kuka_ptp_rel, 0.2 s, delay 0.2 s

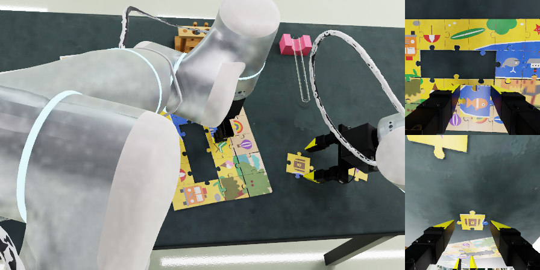R joints 42 -37 -34 129 24 75 94, 529 -202 28, 13 48 -87, -97 25 -1, 66. L joints -38 -70 39 85 8 45 -125, 616 22 32, 1 -1 -100, 98 19 0, 51. Camera 145 206 850, 48 -16 -86, -7 -99 15

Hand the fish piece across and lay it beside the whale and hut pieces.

R: PTP_REL {A1 0.00, A2 0.07, A3 0.03, A4 -0.03, A5 0.03, A6 0.05, A7 -0.01}
R: GRIP(66.1)
L: PTP_REL {A1 -0.07, A2 0.14, A3 0.24, A4 0.14, A5 0.33, A6 -0.03, A7 0.38}
L: GRIP(44.2)
